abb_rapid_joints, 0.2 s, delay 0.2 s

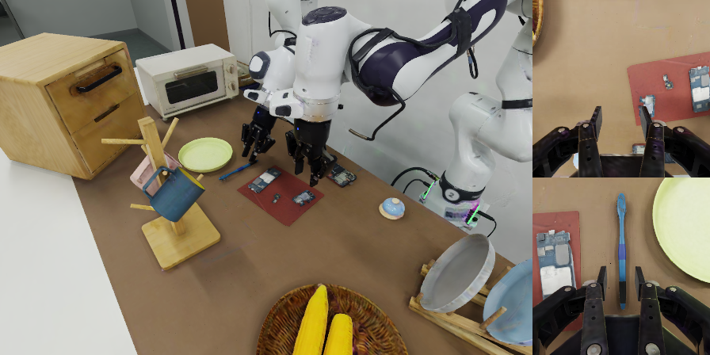R joints 12 3 18 -141 -58 163 80, 485 -82 43, 53 4 -85, 9 -100 1, 35. L joints -20 -2 -4 -117 -1 114 -18, 512 210 177, 0 1 -100, -1 -100 -1, 50. Camera 898 574 638, -44 -60 -67, -80 59 0
T_ROB_R: MoveAbsJ [11.7,3.1,17.8,-140.9,-57.9,162.9,80.3], vmax, fine, tool0;
T_ROB_R: g_MoveTo 35.1;
T_ROB_L: MoveAbsJ [-19.7,-1.6,-3.7,-117.3,-1.1,114.5,-18.4], vmax, fine, tool0;
T_ROB_L: g_MoveTo 49.9;

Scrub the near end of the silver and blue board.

T_ROB_R: MoveAbsJ [11.7,4.3,17.6,-140.6,-61.1,163.2,83.2], vmax, fine, tool0;
T_ROB_R: g_MoveTo 34.4;
T_ROB_L: g_MoveTo 49.6;
